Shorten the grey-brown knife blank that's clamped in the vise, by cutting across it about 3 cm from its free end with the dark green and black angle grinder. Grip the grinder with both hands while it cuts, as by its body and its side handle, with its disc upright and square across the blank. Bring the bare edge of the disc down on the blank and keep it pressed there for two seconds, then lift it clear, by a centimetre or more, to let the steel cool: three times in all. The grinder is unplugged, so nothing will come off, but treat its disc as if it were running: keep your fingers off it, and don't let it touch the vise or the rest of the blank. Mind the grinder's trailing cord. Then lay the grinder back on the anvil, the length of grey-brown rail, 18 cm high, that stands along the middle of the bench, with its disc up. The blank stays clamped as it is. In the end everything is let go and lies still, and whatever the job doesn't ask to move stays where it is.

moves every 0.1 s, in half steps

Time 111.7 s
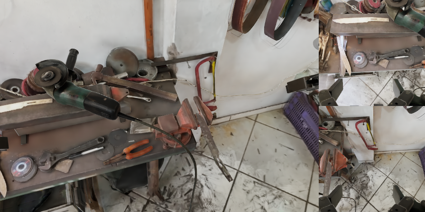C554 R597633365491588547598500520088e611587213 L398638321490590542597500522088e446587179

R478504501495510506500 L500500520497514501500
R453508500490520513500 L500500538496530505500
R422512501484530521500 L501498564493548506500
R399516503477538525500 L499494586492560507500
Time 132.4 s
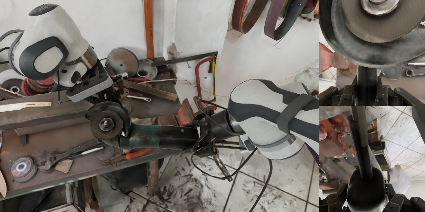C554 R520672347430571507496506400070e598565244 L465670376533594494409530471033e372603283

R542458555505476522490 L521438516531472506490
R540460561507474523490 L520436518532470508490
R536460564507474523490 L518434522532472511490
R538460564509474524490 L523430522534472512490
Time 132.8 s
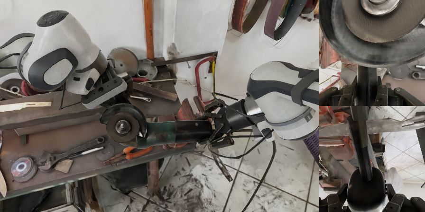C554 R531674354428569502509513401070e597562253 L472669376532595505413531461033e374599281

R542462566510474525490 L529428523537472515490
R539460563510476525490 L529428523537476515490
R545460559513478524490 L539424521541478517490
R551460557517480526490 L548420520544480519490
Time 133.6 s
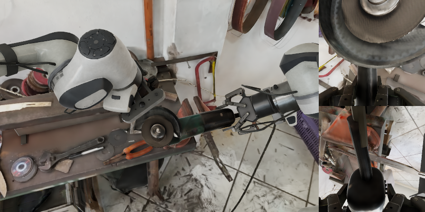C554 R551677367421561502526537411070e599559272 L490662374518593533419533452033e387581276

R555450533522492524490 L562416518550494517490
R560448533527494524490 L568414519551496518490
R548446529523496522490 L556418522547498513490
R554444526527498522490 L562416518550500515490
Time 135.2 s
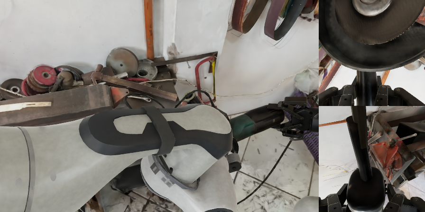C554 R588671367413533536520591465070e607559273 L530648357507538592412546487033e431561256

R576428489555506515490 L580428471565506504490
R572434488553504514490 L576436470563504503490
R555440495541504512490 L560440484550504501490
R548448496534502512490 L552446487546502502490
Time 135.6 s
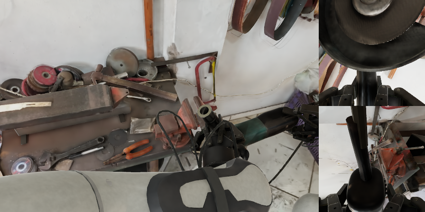C554 R596669363413523543518597484070e610559275 L538648349508518598411546499033e445561249

R542450500532500511490 L547448494542502500490
R539448503531500510490 L545446494540502499490
R535446505526500510490 L540442499536502499490
R532450506522500510490 L538446504531502499490
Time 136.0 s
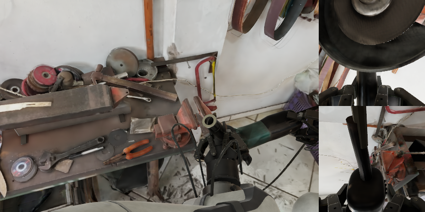C554 R599670361413519546518598493070e613560279 L540651346509508599411546504033e454563244

R529452509519498511490 L534446507527502499490
R526454510517498510490 L533446509524502500490
R526456510516498512490 L532446508524500500490
R524456509515498511490 L530448507524500500490
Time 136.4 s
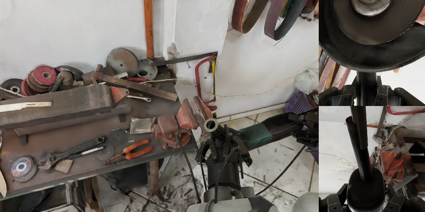C554 R600672361413518546518598496070e615560283 L542653345509505599411545506033e459564242

R524458509517500510490 L530450507525500499490
R524456511515500509490 L530448507523500498490
R524452511515500511490 L527444508522500499490
R522446515513500510490 L526438510521500499490
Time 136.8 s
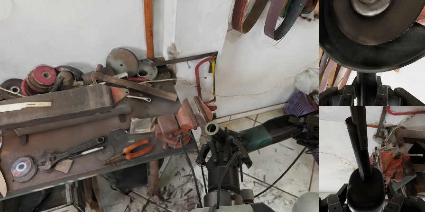C554 R601674360413517546518598498070e616561285 L542655345510503599411545508033e462565240

R520444514513500510490 L525434512519498498490
R517442515513500510490 L524434511519498498490
R517442515513500510490 L524434511519498498490
R516448512511500510490 L520440509516500499490
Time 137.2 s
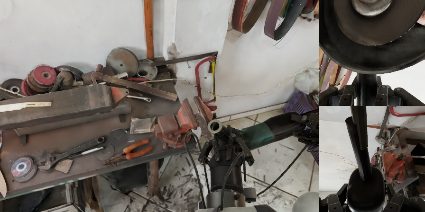C554 R602671361413514546516599501070e616561286 L544651345509498600411544509033e463566240

R510460507507500508490 L514456509510500498490
R503474504504500506490 L506472505
R498486499 L498488504
R494492499 L495496502
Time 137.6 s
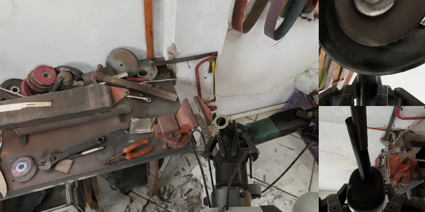C554 R604667362412511547514599504070e617561286 L546647346509494599411544511033e464566239

R492496498 L495500502
R492496498 L495500502
R492496498 L495500502
R494496499 L495500502
R494496499 L495500502
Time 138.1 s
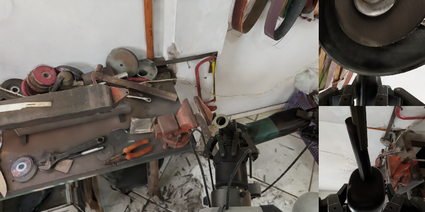C554 R604667362412511547514599504070e617561286 L546647346509493599411544511033e464566240

R494496499 L496502500
R495496497 L496502500
R495496497 L496504498
R495496497 L496504498
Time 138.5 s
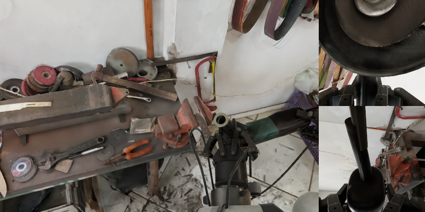C554 R604667362412511547514599503070e617561286 L546646347509493599411544511033e463566240

R495498497 L496506498
R495496497 L497506496
R496496498 L497506496
R497496501 L499506497
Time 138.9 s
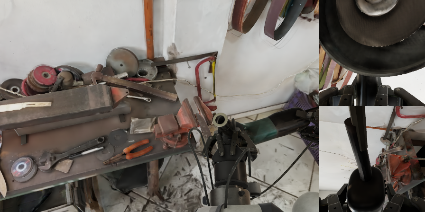C554 R603667362412510547513599503070e617561286 L545646347509494599411545511033e463565240

R497496501 L501506498
R499496502 L501506498
R500496500 L501504498
R500496500 L503504499
R499496502 L503504499
R499496502 L503504499
R499496502 L503504499
R499496502 L503504499
R503518499498500499490 L504526495496500500490
R504540495495498497490 L505546494494498499490
R504558497494498499490 L505564494494498499490
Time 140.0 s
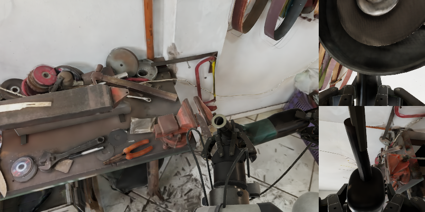C554 R603668361412511546514599502070e617561286 L545647346509496599412546510033e462565240

R504572497 L505574494
R504576502 L506576496
R505576504 L507574499
R506572510 L510570502502498505490
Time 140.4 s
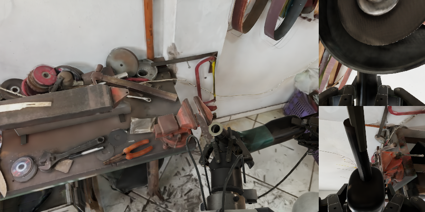C554 R603675360412514545516599500070e619562291 L544655345509499600413548509033e466567239

R507568512 L511564505504496506490
R508564515 L513560506504496506490
R509566513 L510572502
R508558511505502498490 L507570499
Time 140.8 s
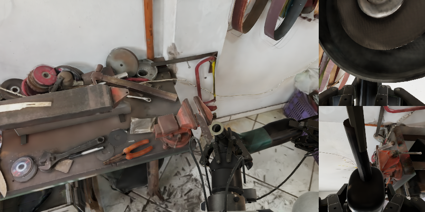C554 R603680360411512544512599497070e622565299 L545657346508496600412547509033e471570237

R508550511509502495490 L506568496
R509544509510502494490 L504568495496500505490
R507540508510502494490 L503566495496500505490
R507538508510502494490 L503564495493500506490e546530473
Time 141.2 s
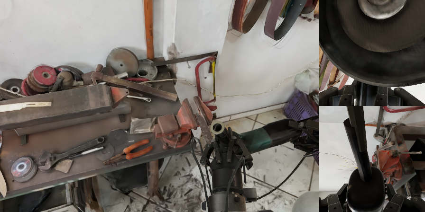C554 R603681360411511545511599496070e623566301 L545657346508495600412547510033e472570237

R507536508510502494490 L503562495493500506490
R507534508508502493490 L503560495493500506490
R507534508508502493490 L503560495493500506490
R507532508508502493490 L503558495495500506490
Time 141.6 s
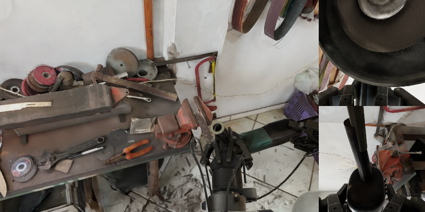C554 R603681360411511545511599496070e623566301 L545657346508495600412547510033e472570236

R507530508508502493490 L503556495495500506490
R507528508508502493490 L503554495495500506490
R507526508508502493490 L503552495495500506490
R507526508508502493490 L503550493495500506490
R507524508508502493490 L503550493495500506490
R507522508508502493490 L503548495495500506490
R507520508508502493490 L503546495495500506490
R507518508508502493490 L503544493495500506490
R507518508508502493490 L503542493495500506490
R507516508508502493490 L503542493495500506490
R507514508508502493490 L503540493495500506490
R507512508508502493490 L503538493495500506490
R507510508508502493490 L503536493495500506490
R507510508508502493490 L503534493495500506490
R507508508508500493490 L503534493495500506490
R507484508508502493490 L503510493495500506490
R507462508508502493490 L503488493495500506490
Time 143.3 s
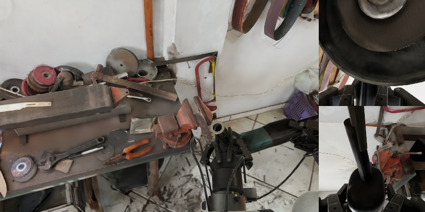C554 R603680360411511545511599497070e622565300 L545657346508495600413548510033e471570236

R507446508508500493490 L503470495495500506490
R505434504504502495490 L501454494495498506490
R503440499 L501450494497498507490
R500448496 L499454493496500509490
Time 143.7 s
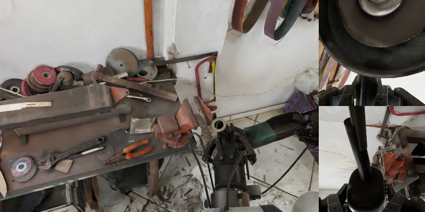C554 R604672362411513544514599501070e619562292 L546651347508497600413549508033e467568237

R499466493 L499468493498500510490
R497482492 L499482493499500511490
R497492492 L499494493501500512490
R499498493 L499498493504502511490
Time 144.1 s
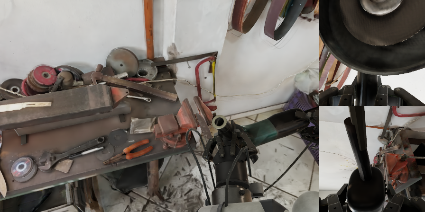C554 R604669362412513545515599500070e617561287 L545649346507499600414550507033e463566239

R498500495 L501498494504502511490
R500498496 L503496495504502511490
R501496498 L503496495504502511490
R502494501 L504496495503502508490
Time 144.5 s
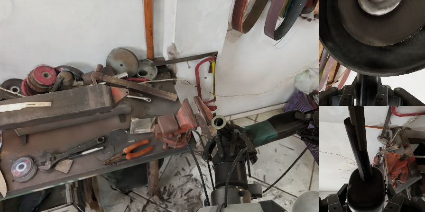C554 R603670361412513546514599500070e617561286 L545649346508498600413548508033e463566239

R502494501 L504498495503502508490
R503494504 L506498496
R503496504 L505500498
R501498503 L505502498
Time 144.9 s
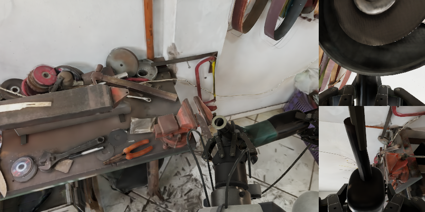C554 R604669361412512546514599500070e617561286 L545648346508497600411545508033e463566239

L505502498
L504502497
R501518503501498503490 L505518498
R501540503 L506534496500500504490
R501556503 L506550496
R501570503 L505566498
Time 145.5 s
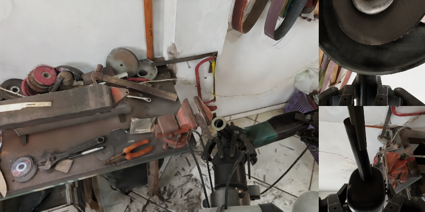C554 R603671360412512546514599500070e618561288 L545650345509498600411544509033e464566238

R502576505 L506572501
R502578510 L507574503
R503576512 L506572505
R504574515 L506572505
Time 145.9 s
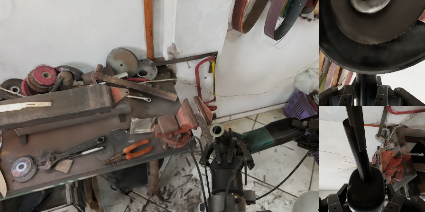C554 R603677359412512545513599500070e621564295 L545656345510497599410542510033e468568236

R503572517 L506570507
R503572517 L506574507498496495490
R502564514 L502574505494496493490
R500558513506502496490 L499572502493496492490e554538475
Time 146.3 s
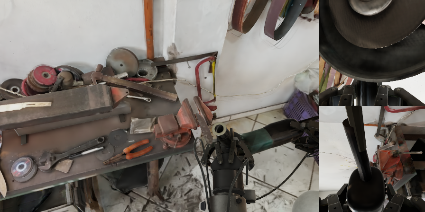C554 R604681360411510544510599497070e624566301 L546656346510494599409540511033e472571234

R501550512507502494490 L497570501490496493490e549534476
R501546512510502494490 L496568498490496493490
R499542511510502494490 L495568497490498493490
R499542511510502494490 L495566497490498493490
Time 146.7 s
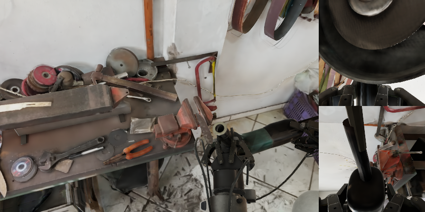C554 R604681360411510544509600497070e624567302 L546656346509493599409540511033e473571234

R499540511510502494490 L495564497488498492490
R499538511510502494490 L495562497488498492490
R499536511510502494490 L495560497488498492490
R499536511510502494490 L495560497488498492490
R499534511510502494490 L495558497488498492490
R499532511510502494490 L495556497488498492490
R499530511510502494490 L495554497488498492490
R499528511510502494490 L495552497490498493490
R499526511510502494490 L495552497490498493490
R499526511510502494490 L495550497490498493490
R499524511510502494490 L495548497490498493490
R499522511510502494490 L495546497490498493490
R499520511510502494490 L495544497490498493490
R499518511510502494490 L495542497490498493490
R499518511510502494490 L495542497490498493490
R499516511510502494490 L495540497490498493490
R499514511510502494490 L495538497490498493490
R499512511510502494490 L495536497490498493490
R499490511510502494490 L495514497490498493490
R500466509510502494490 L494490499490496493490
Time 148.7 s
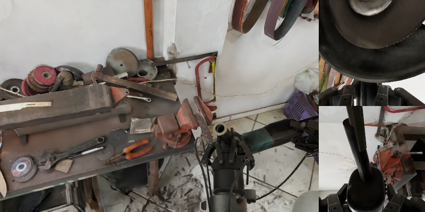C554 R604680360411510544510599498070e623566301 L547656346510493599409540512033e472571234

R499440511508502493490 L493464501490496493490
R496420509504502495490 L492438503490496493490
R494426504 L490436502490496493490
R494438499 L491444500490498493490
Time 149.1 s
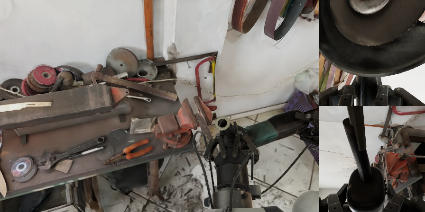C554 R605670362411510544512599501070e620563292 L547648346509494599409541510033e467568236

R493488497 L489494499492498494490
R490536493 L487540499494500495490
R490570493 L490570498495500496490
R493586497 L494586499e572540454
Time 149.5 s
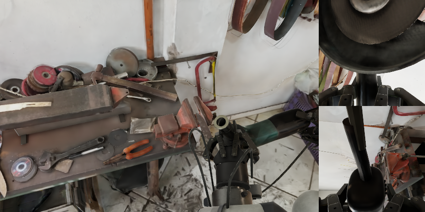C554 R604670361411512545513599500070e618562289 L546648345509497600410542509033e464566237

R496588503 L496586503e581546450
R498584508 L500582504
R499576513 L501574507
R499570515 L503568508502496496490
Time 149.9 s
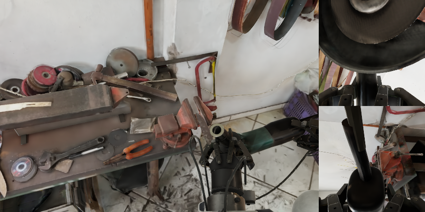C554 R603678360412512545513599499070e621564296 L545656345510498599410542510033e469569234

R501566516 L505564509502494496490
R501570516 L502574505498496495490
R500562513508502497490 L498572504496496494490
R499556513509502495490 L496572503494496493490
